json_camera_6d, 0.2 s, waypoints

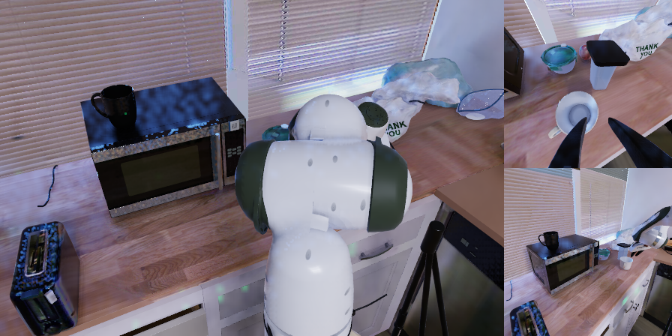R 256 12 1145, 0 37 93, 100 -1 1, 42. Camera 848, 0 -78 -62
{"arm": {"position": [0.256, 0.012, 1.145], "rotation": [-0.017, -0.928, 0.372, 1.000, -0.015, 0.008], "gripper": 0.042}}

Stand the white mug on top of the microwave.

{"arm": {"position": [0.264, 0.014, 1.153], "rotation": [0.001, -0.930, 0.367, 1.000, 0.003, 0.005], "gripper": 0.042}}
